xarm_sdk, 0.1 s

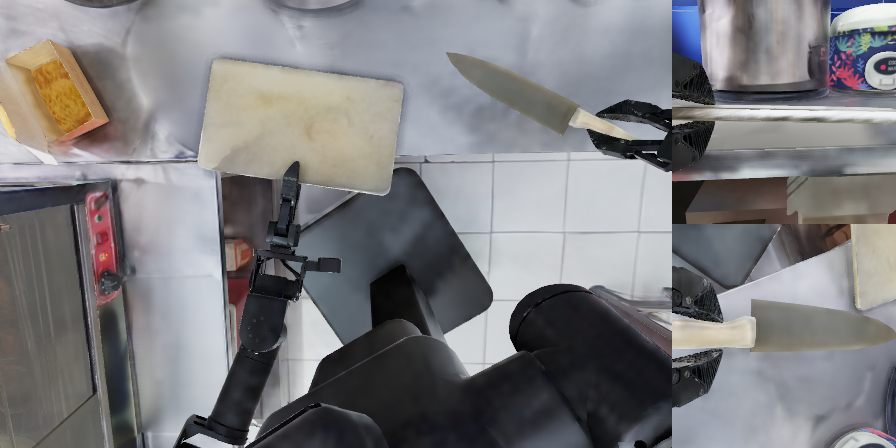R 70 -528 137, 48 28 -83, 50 -87 0, 26. L 308 -36 46, 73 -66 -21, -16 14 -98, 15. Camera 249 -161 868, -10 14 -98, -55 -83 -6
right.set_servo_cartesian([70.1, -527.7, 137.1, 179.8, -33.9, 30.0])
right.set_gripper_position(233)
left.set_servo_cartesian([307.9, -35.7, 46.0, -101.9, -0.2, -132.1])
left.set_gripper_position(131)

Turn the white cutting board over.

right.set_servo_cartesian([69.8, -527.6, 136.8, 179.8, -33.9, 30.0])
right.set_gripper_position(0)
left.set_servo_cartesian([307.8, -34.9, 50.7, -101.9, -0.2, -131.8])
left.set_gripper_position(0)
